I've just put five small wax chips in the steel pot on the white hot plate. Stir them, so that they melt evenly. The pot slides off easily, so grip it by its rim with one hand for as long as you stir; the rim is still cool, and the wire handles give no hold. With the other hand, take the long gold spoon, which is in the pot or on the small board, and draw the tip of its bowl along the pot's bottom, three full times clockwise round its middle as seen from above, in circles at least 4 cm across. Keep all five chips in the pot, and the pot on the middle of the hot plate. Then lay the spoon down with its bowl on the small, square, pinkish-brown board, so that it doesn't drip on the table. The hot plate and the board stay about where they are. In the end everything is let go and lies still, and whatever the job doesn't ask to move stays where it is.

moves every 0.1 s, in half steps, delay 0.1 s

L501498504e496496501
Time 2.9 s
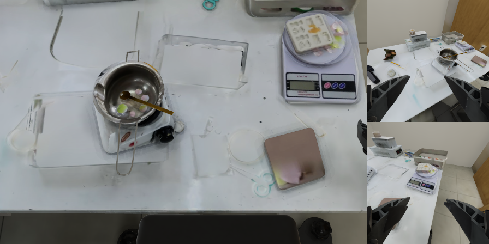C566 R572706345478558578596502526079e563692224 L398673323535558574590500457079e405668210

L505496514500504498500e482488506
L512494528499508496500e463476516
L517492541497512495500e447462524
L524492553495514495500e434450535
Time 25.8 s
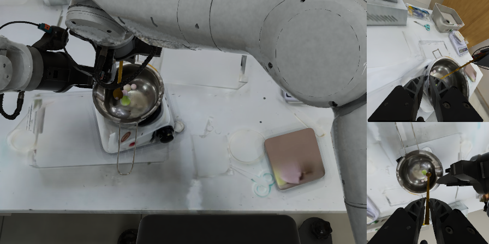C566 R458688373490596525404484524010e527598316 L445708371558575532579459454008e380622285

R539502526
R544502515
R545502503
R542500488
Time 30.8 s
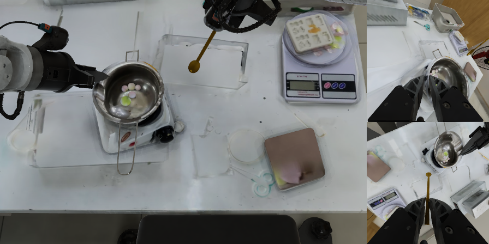C566 R510681379473596511422472556010e566588308 L445708371558575532579459454008e380622285

R680604439467550541491e629538459
R661604414466554547491e626546448
R633602394467560552491e620554439
R604596383468562554491e610562430
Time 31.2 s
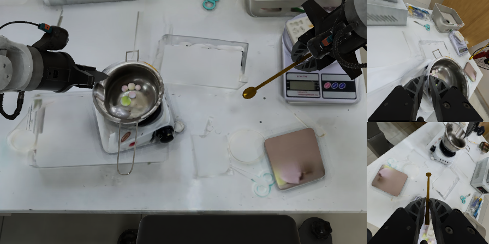C566 R542701363444583507461467586010e590597299 L445708371558575532579459454008e380622285

R575586378470564556491e597566423
R554576381472564555491e581568421
R532564386473562551491e566566421
R518552399477558546491e553560424
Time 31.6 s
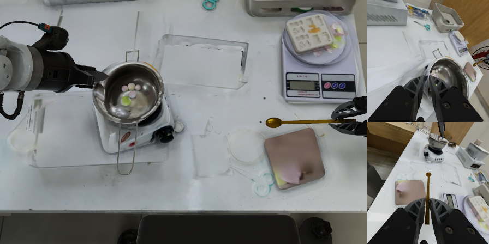C566 R554716341423558525516480597010e607609284 L445708371558575532579459454008e380622285

R506540417480552538491e539554433
R500530434484542531491e528544445
R495520452488530524491e518534459
R497512470492518515491e510520476
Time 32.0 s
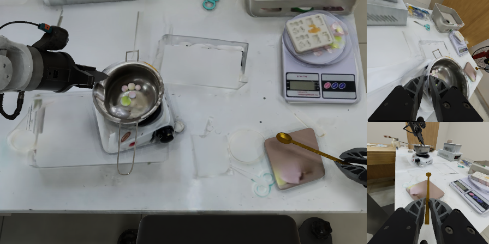C566 R554722328421544544548497588010e614618273 L445708371558575532579459454008e380622285

R497504485497508505491e504508491
R499502496
hold
hold
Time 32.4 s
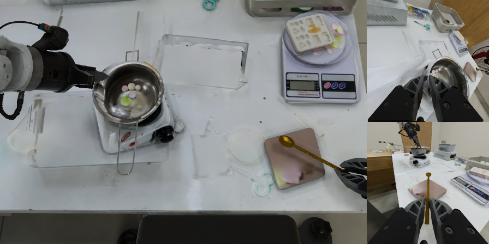C566 R554722326422542546551500586010e615621270 L445708371558575532579459454008e380622285

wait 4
R500516500
R502528500
R504526501
R502522500e508546450
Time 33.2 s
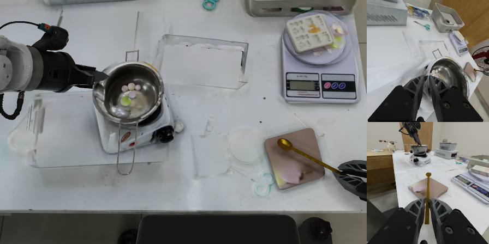C566 R554726326422542546550500586010e616625267 L445708371558575532579459454008e380622285

R502520499e504532474
R505516503
R500516498
R499512496
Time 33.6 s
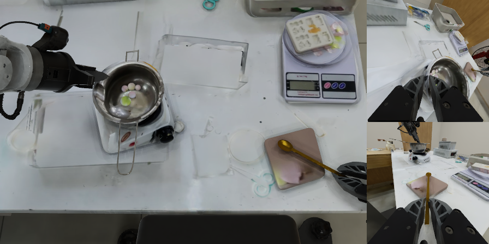C566 R554730326422542546551499586010e617630265 L445708371558575532579459454008e380622285

R500510498
R502510500
R500512500
R500512500
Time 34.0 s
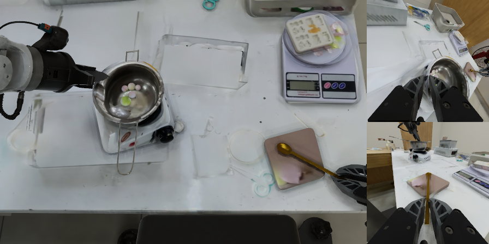C566 R554732326422542546551500586010e616630269 L445708371558575532579459454008e380622285

R500506500
hold
hold
hold
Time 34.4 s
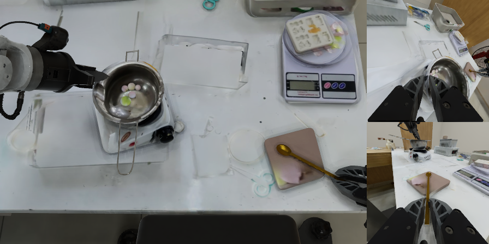C566 R554733326422542546551500586010e616630271 L445708371558575532579459454008e380622285

R500500502500500500519 L500500500500500500528
R500500500500500500519 L500500500500500500528
R500500500500500500514 L502498500498500500521
L504496501
L503496503
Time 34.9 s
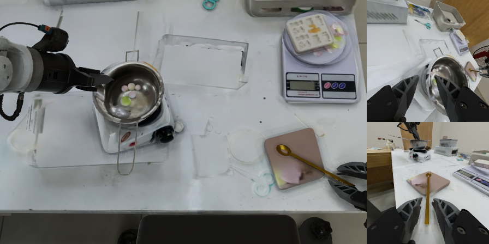C566 R554733326422542546551500586027e616630269 L444709370557576531579459454035e380622284

L503494503
L503494503
R509482496 L490478498
R519462490 L480462491
R517438496 L472444489
R512422503 L470436487
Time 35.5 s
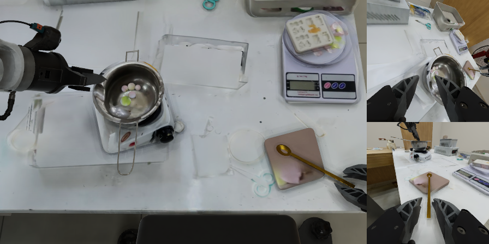C566 R557727323422542546551501586027e616624266 L440703367557577530579459455035e378622279

R514416501 L470428489
R509422496e474408521 L472422489
R503456495e489454495 L486446497
R500482502 L501474506
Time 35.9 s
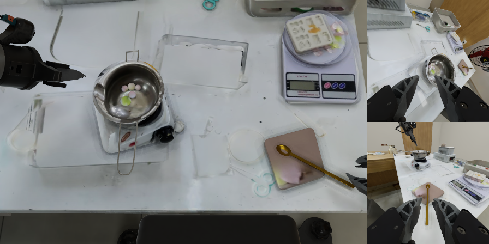C566 R559713324422542546551500586027e613610272 L434692365557576531579459455035e376624271

L505492503
L503494503
L503494503
L503492503
L503492503
L503494503
L503494503
L503494503
L503492503
L503492503
L503494503
L503494503
L503494503
L503494503
L503494503
L501494502
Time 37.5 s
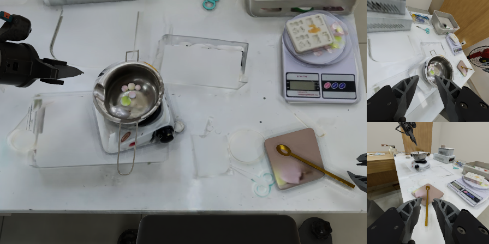C566 R558712324422542546551500586027e612608271 L434692365557576531579459455035e376624270

hold
hold
hold
hold
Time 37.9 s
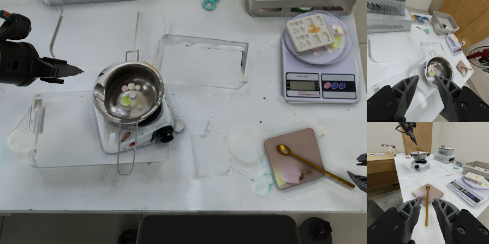C566 R558712324422542546551500586027e612608271 L434691365557576531579459454035e376624270

hold
hold
hold
hold
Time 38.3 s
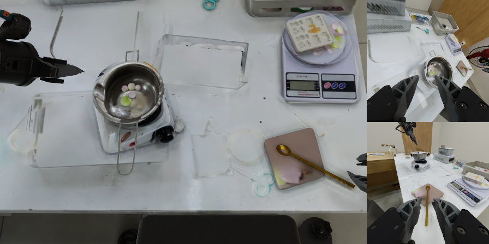C566 R558712324422542546551500586027e612608271 L435691365557576531579459454035e376624270

hold
hold
hold
hold
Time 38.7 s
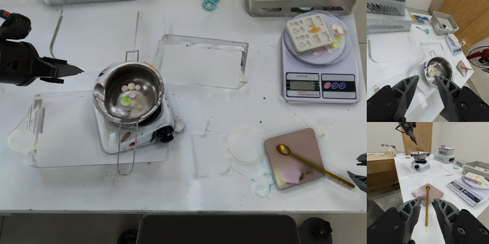C566 R558712324422542546551500586027e612608271 L435691365557576531579459454035e376624270

hold
hold
hold
hold
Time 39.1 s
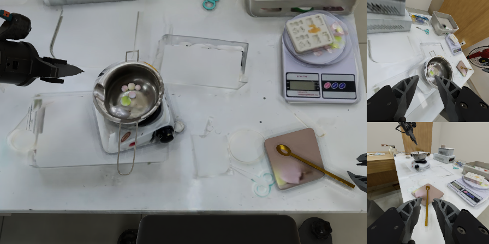C566 R558712324422542546551500586027e612608271 L435691365557576531579459454035e376624270

done
